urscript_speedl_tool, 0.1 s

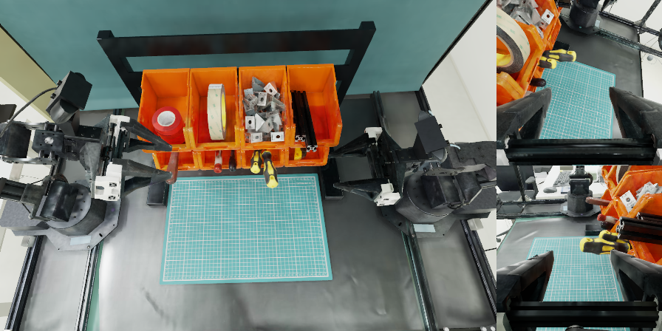R 172 492 217, -99 13 -3, -3 2 100, 60. L -156 413 201, 90 43 6, 20 -29 -94, 61. Camera 758, -2 91 42, 100 2 0

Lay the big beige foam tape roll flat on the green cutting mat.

speedl(in_tool([0.000, 0.000, 0.000, 0.00, 0.00, 0.00]), a=5) # right
rq_move(2) # right
speedl(in_tool([0.069, 0.001, 0.026, 0.64, -0.07, -0.30]), a=5) # left
rq_move(0) # left
